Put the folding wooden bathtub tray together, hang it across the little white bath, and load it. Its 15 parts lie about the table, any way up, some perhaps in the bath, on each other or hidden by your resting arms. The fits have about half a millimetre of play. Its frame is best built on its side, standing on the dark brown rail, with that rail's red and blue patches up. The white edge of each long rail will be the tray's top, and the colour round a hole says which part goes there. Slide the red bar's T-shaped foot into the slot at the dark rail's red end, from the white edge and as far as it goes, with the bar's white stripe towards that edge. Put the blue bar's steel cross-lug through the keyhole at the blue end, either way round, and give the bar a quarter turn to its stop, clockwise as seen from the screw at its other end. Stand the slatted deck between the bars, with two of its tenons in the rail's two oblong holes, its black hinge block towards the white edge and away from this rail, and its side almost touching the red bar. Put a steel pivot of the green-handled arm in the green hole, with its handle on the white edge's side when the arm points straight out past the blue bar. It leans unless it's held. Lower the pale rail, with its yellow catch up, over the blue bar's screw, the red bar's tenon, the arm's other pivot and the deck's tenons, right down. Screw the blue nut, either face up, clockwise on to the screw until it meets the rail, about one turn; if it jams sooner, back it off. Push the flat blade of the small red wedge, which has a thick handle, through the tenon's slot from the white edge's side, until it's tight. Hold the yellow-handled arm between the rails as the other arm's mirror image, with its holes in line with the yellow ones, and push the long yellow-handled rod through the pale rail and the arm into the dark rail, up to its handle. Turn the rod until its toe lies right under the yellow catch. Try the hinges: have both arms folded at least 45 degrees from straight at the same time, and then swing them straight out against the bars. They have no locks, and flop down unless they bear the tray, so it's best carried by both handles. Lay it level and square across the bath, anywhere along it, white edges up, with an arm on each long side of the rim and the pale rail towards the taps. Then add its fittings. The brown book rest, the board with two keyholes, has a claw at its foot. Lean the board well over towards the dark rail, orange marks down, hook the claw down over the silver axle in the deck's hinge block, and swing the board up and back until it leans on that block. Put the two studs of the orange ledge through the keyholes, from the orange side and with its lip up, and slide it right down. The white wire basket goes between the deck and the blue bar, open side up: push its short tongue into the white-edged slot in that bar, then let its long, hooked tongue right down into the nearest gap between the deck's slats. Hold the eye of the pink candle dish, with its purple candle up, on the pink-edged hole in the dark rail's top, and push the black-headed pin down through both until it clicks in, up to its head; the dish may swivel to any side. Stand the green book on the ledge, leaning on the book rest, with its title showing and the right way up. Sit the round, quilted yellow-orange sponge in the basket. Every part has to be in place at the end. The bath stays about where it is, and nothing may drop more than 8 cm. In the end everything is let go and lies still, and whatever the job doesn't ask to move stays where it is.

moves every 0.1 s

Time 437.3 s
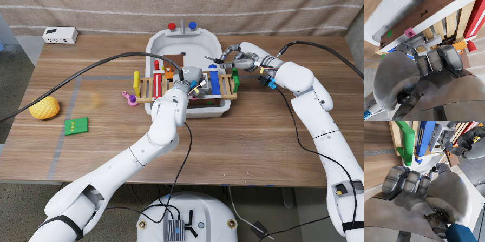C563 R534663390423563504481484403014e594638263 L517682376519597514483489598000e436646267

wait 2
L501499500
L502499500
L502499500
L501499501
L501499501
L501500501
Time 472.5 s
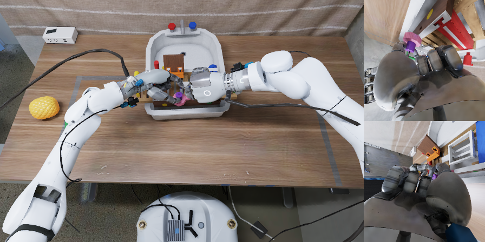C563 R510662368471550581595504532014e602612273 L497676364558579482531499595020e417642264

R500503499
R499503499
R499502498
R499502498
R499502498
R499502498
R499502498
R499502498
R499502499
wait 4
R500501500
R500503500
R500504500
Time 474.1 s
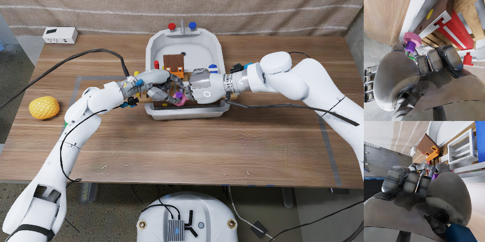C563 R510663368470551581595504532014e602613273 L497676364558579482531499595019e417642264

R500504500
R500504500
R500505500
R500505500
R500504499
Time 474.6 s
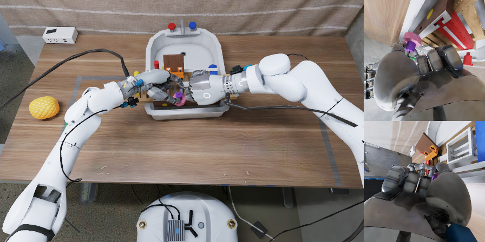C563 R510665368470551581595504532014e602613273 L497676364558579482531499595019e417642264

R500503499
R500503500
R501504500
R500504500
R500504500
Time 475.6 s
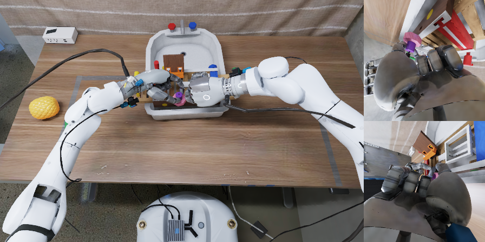C563 R510668368470551581595504532014e601615273 L497676364558579482531499595019e417642264

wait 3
R500502499 L500501500
R500503499
R500504500 L500501500500500500523
R500505499 L500501500500500500523
R500505499 L500501500500500500517
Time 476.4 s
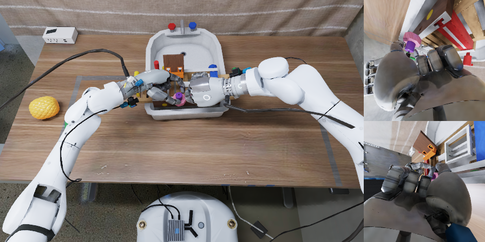C563 R510668368470550581595505532014e601615273 L497676364558579482531499595035e417642264

R500505499
R501504499
R501504499
R500504499
R500504499
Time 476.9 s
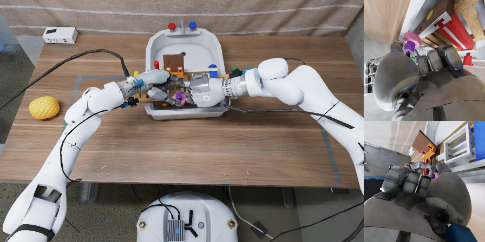C563 R510669368470551581595504532014e601615273 L497676364558579482531499595037e417642264

hold
hold
R500504500
R500506500
R500507499
R500506499
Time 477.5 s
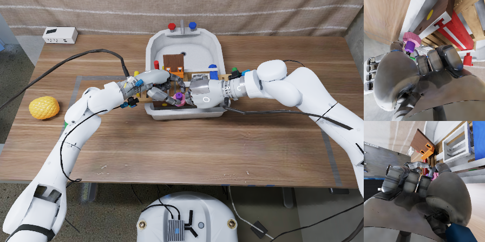C563 R510671368470551581595504532014e601616273 L497676364558579482531499595037e417642264

R501507499
R501508498
R502509497
R502509497
R502510496
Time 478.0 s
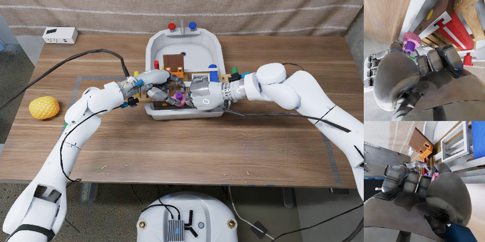C563 R510672368470550581595505532014e601617272 L497676364558579482531499595037e417642264

R503512496
R503511496
R502511496
R503511496
R503511496
R503511496
R503511496
R503511496
R503511496
R503511496
R503511496
R502508497
R501506498
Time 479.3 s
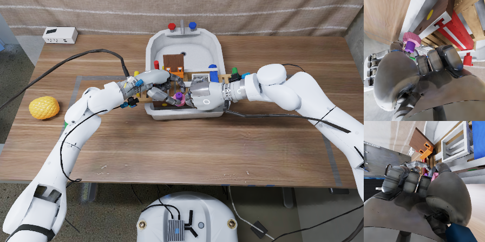C563 R510673368470549582595505532014e601617272 L497676364558579482531499595037e417642264

R501504498499500500490 L495493501
R500501499 L489485503
R501502499499500500523 L482478505
R501502499499500500523 L479475506501499501500
R503499494500500500516 L472480501501497505508
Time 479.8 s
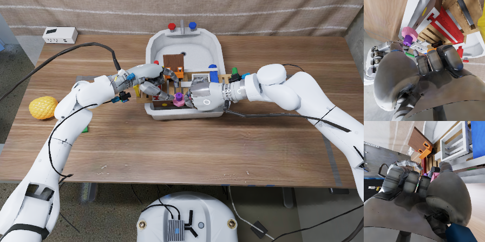C563 R510673367469550581594505532031e601617272 L490669366557580482530500595038e413639263

R504493489 L466484497501496508508
R507491488 L464489494500495509505
R508490489 L464493493500495509508
R508490489 L464495492500495510508
R507490489 L463497492500495510505
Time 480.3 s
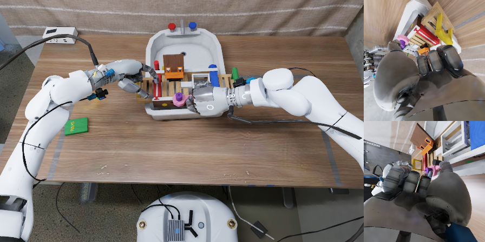C563 R512670361469550581594506533032e607616268 L472664364544589488521503598050e402636257

R505493494 L477498494500497507500
R507494494 L476501494500497507508
R510493492 L471503492500496509508
R512492491 L462503493500494510500
R508494495 L476501494500497506500
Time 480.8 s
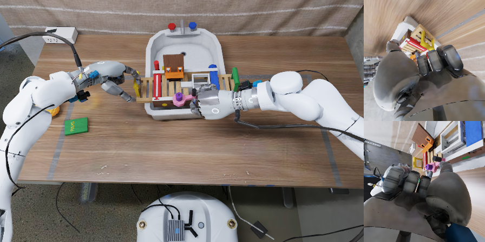C563 R515667357469550581594506533032e611615264 L459665362533594491514504599057e396633251

R509495496 L477504494500497506507
R512495494 L471508493500496509507
R515495494 L463509492500495510500
R510496496 L477506494499497506500
R505497499 L477508494499496507508
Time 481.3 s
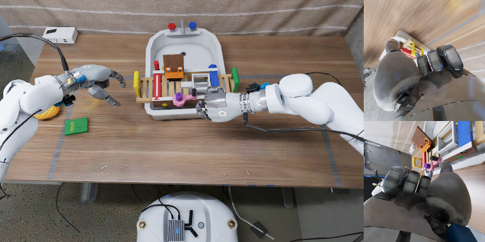C563 R520666354470550581595505532032e614613261 L444668361520598493507505600065e390629246

R501497500 L472511493500496509508e489490487
R501497500 L466514492500495510505
R501497500 L478511494499497506500
R501498501 L480513493499497505507
R501498501 L473515493500496508507
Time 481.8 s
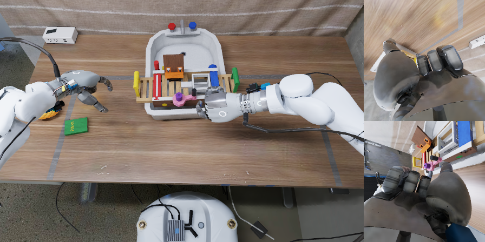C563 R520666354469550581594505532032e614613260 L431673359507600495499505600075e386626241

R501498501 L467518492500495509500
R501498501 L480512494500497506500
R501497501 L480514494499497506506
R501497501 L476517494500497507506
R501498501 L470522492499496508500
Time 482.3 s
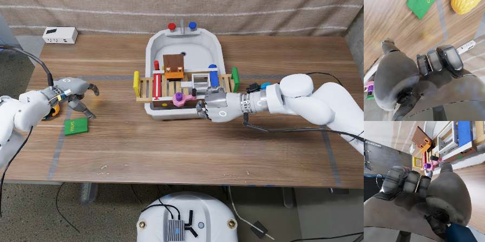C563 R520666354469550581594505532032e614613260 L418680357494600497492503600081e384624237

L480517493499497505500
L480518494499497505500
L475521494499496507500
L472524493499495508500
L481518494499497505500
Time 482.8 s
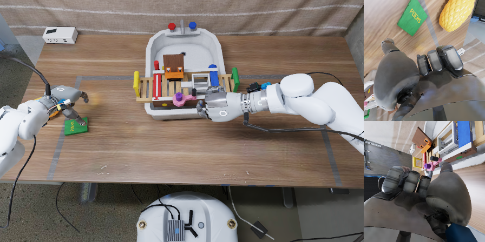C563 R520666354469549581595505532032e614613260 L407688356484599496486502599081e383624234

L485516494499498504500
L484514495500498504500
L486514495499498504500e503508496
L488513495499498503500e503509497
L492509497500498502500
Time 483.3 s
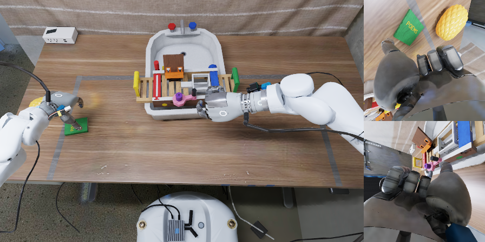C563 R520666354469549581595505532032e614613260 L400695354477597495483501599081e384626233

L492507498
L494506498500499501500
L494507497499499502500
L494507497
L494507497499499501500
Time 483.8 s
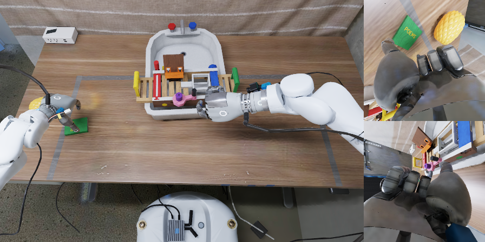C563 R520666354469549581595505532032e614613260 L397697354475597495482500598081e384627232

L496504499
L498502499
hold
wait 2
L496509499
L494517499
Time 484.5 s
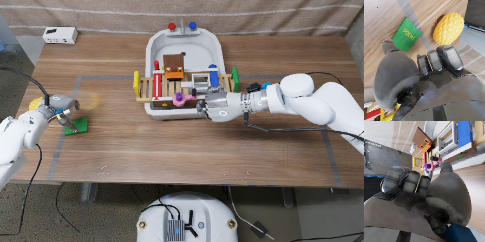C563 R520666354469549581595505532032e614613260 L395699354474597495481500598081e384627232

L495518497
L497516497
L497513498
L498513498
L499509498
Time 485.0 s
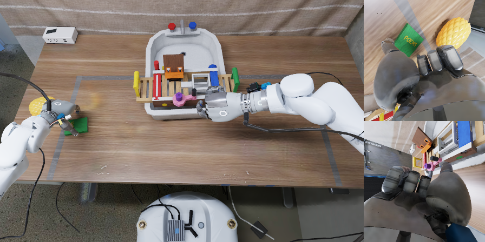C563 R520666354469549581595505532032e614613260 L393706353474596495481500598081e385629232

L499508499
L499507500
L499508499
L499506499
L499505500
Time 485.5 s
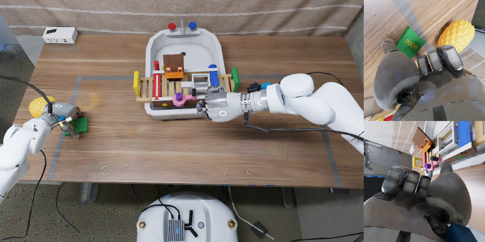C563 R520666354469549581595505532032e614613260 L392709353474596495481500598081e386630233

L500504500
hold
hold
hold
L501500500500501500460
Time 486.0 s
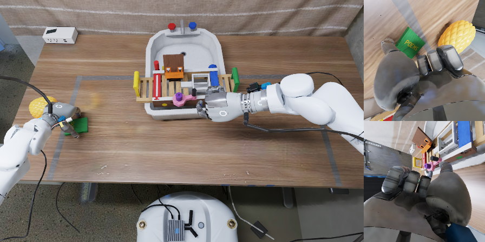C563 R520666354469549581595505532032e614613260 L392710353474596495481500598071e386631233

L501500499500501500460
L499499498500500500460
L499499498500500500460
L499500499500500500460
L500500500500500500460
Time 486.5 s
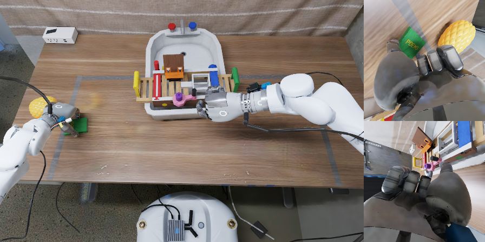C563 R520666354469549581595505532032e614613260 L392710353474597495482500598059e385630232

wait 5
L504488498
L508477497
L506481499
L503492500
hold
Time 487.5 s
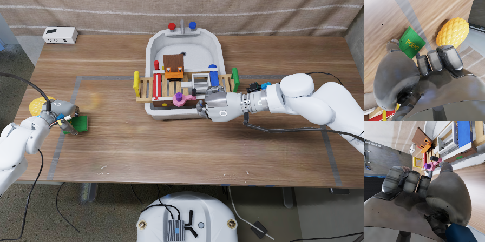C563 R520666354469549581595505532032e614613260 L394704352474596495482500598059e384628231

hold
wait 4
L510488499501501501490
L521477498501502502490
L531474499504507505490
L534478498507512508490
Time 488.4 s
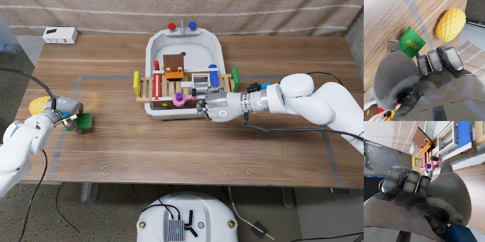C563 R520666354469549581595505532032e614613260 L402696351469595501488495599059e383626229

L525489497505510506490
L525491496505510506490
L528487498507513509490e500503492
L536486497507515510490e501505492
L536486498507515510490
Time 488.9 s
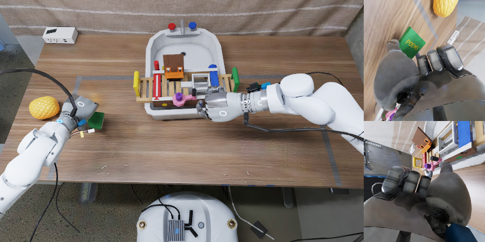C563 R520666354469549581595505532032e614613260 L414690350458589518508484598059e382625225

L536485501508515510490
L536486501507515510490
L536487503507515510490
L535484506508516510490e504509503
L535484508508516510490e506511505
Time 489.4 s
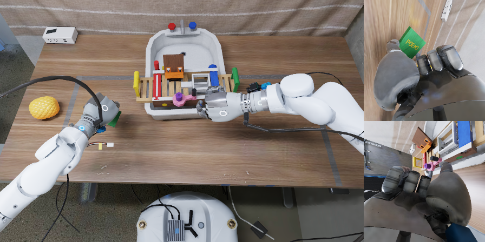C563 R520666354469549581595505532032e614613260 L433682351450575544540474588059e382626226

L535484509508515510490
L522489506505509506490
L522490507504509505490
L526487511506512508490
L521489509505509506490
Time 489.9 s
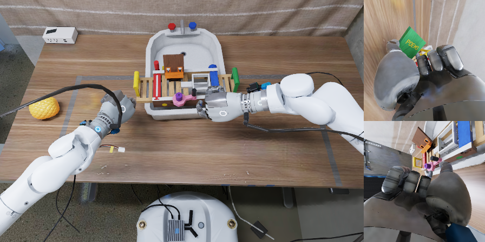C563 R520666354469549581595505532032e614613260 L444677354451563560558472576059e384628230

L522489510505509506490
L527487513507512508490
L522490510505509506490
L520490512505509506490
L524488516506512508490
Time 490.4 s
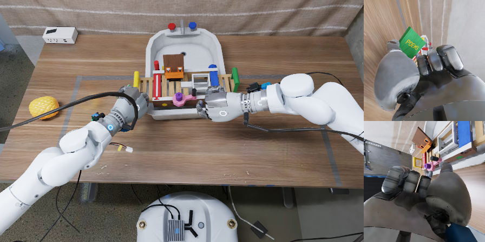C563 R520666354469549581595505532032e614613260 L456671359457550575575473561059e387630236

L520490513504509506490
L519489514505508506490
L524487518507511509490
L520490514505509506490
L519489516504509506490
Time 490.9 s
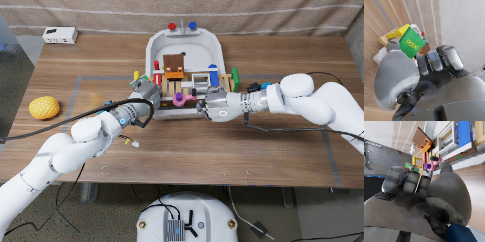C563 R520666354469549581595505532032e614613260 L467666365465538586587477545059e390631244

L523488520506511508490
L520488517505509506490
L520489518505508507490
L522488522506510509490
L521489519505510506490
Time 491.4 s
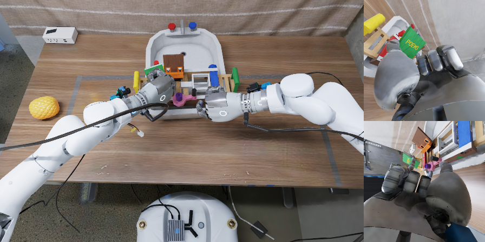C563 R520666354469549581595505532032e614613260 L477661372476526594595485528059e395631253

L519489520505509506490
L521489523506510508490
L521489521505509507490
L517491521504508506490
L515495521504507506490
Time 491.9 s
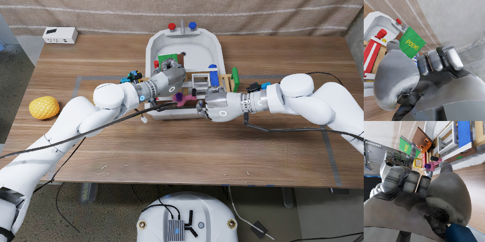C563 R520666354469549581595505532032e614613260 L488656383491514599599494510059e402628263

L513496519503506505490
L511497515503505504490
L506497510502503502490
L502502508
L500505508
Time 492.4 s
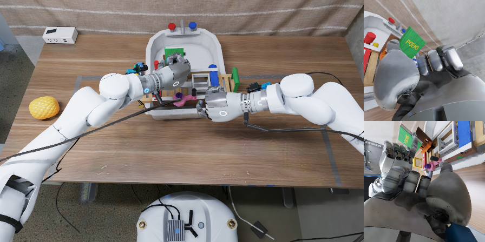C563 R520666354469549581595505532032e614613260 L492655388496510599600498504059e406627268

L500506508
L500505507
L500505507
L500505507
L500505506500501501490
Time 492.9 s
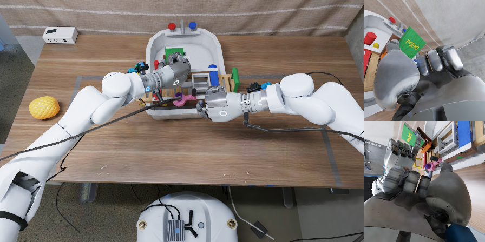C563 R520666354469549581595505532032e614613260 L492658391496511599600498504059e408627269

L500502504
L500500503
hold
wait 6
L499502501500499500490
L497504503
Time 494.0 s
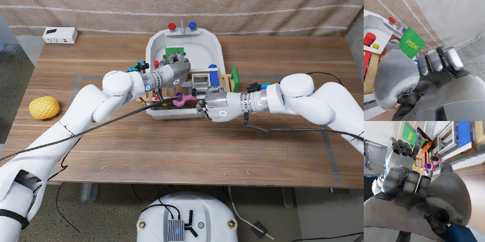C563 R520666354469549581595505532032e614613260 L492659392497510599600499504059e409627270

L497504503
L496506503500499500490
L497506503
L498506502
L499507499499499500490
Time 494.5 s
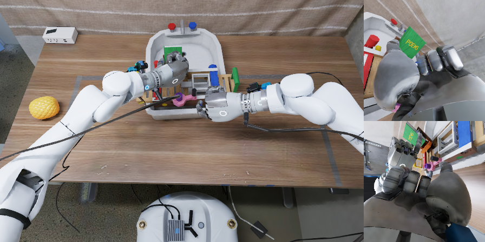C563 R520666354469549581595505532032e614613260 L491660394495510599600499505059e410627270

L500508498
L500509497
L501509497
L499508498
L499507498
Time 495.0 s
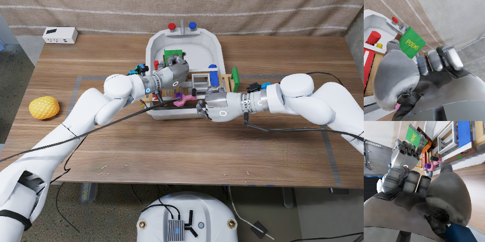C563 R520666354469549581595505532032e614613260 L491663393495510599600499505059e410629270

L499505499
L499505499
L499504499
L500504499
L500503499
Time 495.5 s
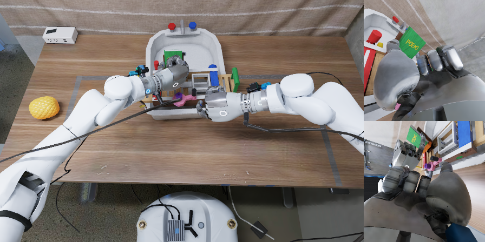C563 R520666354469549581595505532032e614613260 L491664393495510599600499505059e410629270

L500502499
L499502499
L499502499
L500502499
L500502499
L499502499
L499502499
L500502499
L500502499
L499502499
L499502499
L500502499
L500502499
L499502499
L499502499
L500502499
L500502499
L500502499
L499502499
L499502499
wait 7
L500501500
L500501500500500500523
L500501500500500500523
